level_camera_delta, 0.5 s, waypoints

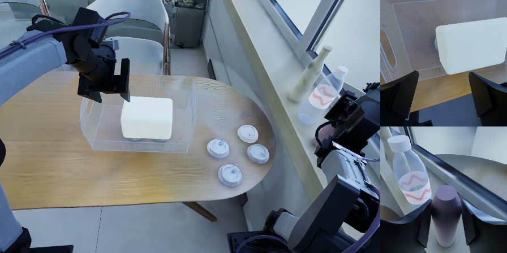R 519 432 470, 58 -1 82, 82 1 -58, 48. L -168 494 504, 24 86 45, 97 -23 -9, 87. Camera 679, 9 76 64, 99 -12 0

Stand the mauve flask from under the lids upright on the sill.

R500500500499500500539 L501501500500500500501
